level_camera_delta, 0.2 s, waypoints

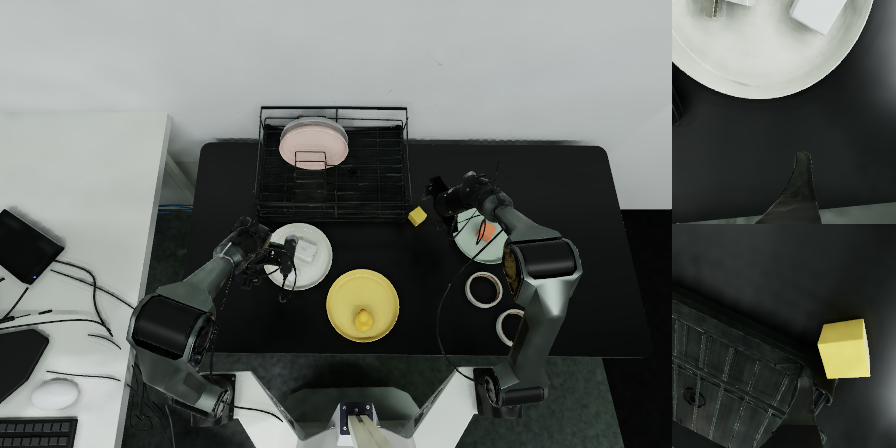R 243 1004 403, -25 94 22, 30 29 -91, 59. L -193 963 247, -18 98 1, -16 -2 -99, 60. Camera 1094, 0 94 34, 100 0 0

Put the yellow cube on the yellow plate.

R496501498499499501501 L500500500500500500501
